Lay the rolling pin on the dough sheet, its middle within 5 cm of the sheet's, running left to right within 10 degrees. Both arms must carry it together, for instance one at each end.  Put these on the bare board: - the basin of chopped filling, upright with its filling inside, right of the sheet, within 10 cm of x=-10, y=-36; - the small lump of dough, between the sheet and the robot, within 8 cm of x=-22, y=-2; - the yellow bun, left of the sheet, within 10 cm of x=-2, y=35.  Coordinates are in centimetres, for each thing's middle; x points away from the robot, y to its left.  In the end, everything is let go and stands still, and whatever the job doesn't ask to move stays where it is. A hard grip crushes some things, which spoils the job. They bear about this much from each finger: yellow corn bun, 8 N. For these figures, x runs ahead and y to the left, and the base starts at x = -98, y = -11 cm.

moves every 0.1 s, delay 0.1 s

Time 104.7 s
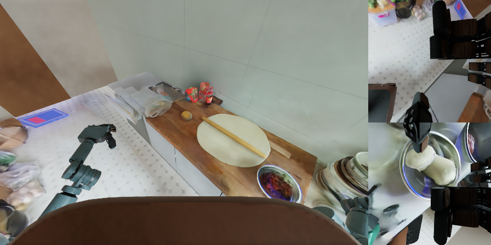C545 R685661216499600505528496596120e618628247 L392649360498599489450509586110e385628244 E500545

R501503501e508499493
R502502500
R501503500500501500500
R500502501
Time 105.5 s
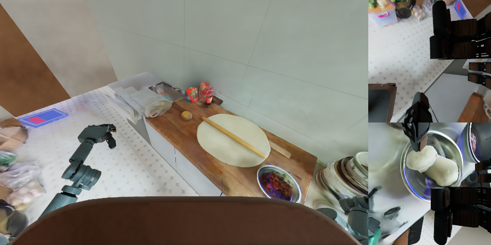C545 R686663217499600505530496595125e621627246 L392649360498599489450509586110e385628244 E500545

R501503500e506499497
R501502501500501500500e506499497
R501501501
R501502501
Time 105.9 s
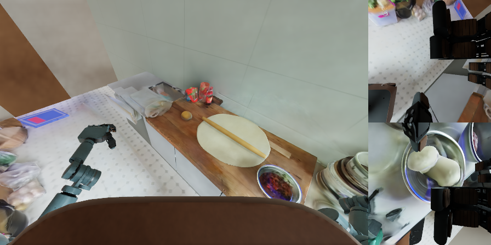C545 R686664217499600505531495595125e622627246 L392649360498599489450509586110e385628244 E500545

hold
hold
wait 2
R499503500
R499506501500501500500
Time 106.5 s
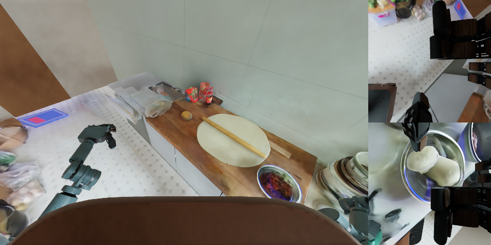C545 R686664217500600505531495595125e623627246 L392649360498599489450509586110e385628244 E500545

R499506501
R499505500
R500505500
R500504501
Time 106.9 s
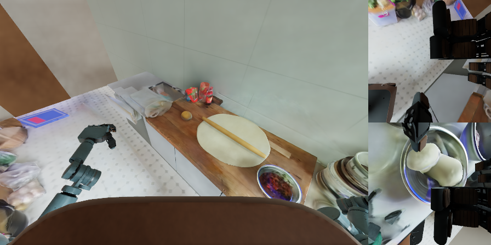C545 R686667217500600505532496595125e623627247 L392649360498599489450509586110e385628244 E500545

R499504501
R499504500
R500503500
R500502500500500501500
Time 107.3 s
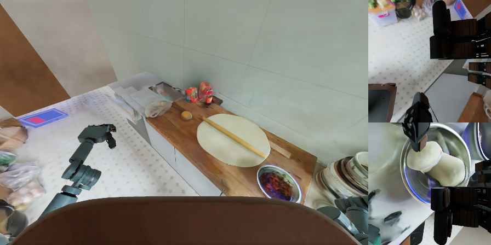C545 R686668218500600505532496595125e623626247 L392649360498599489450509586110e385628244 E500545

R500503500
R500503500
R500502500
R500502500
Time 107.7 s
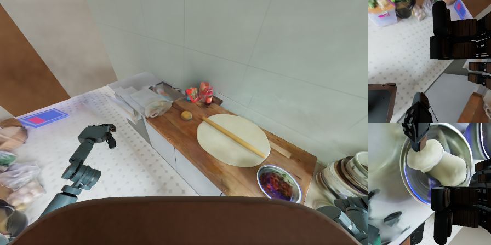C545 R686669218499600505532496595125e623626247 L392649360498599489450509586110e385628244 E500545

R500503500
R500503500e504499496
R500503500e504499495
R501502499
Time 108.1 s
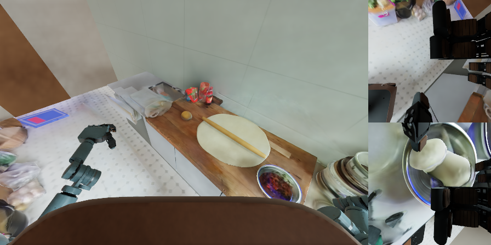C545 R686671219499600506532495594125e624626247 L392649360498599489450509586110e385628244 E500545

R500502500
R500502500
hold
hold
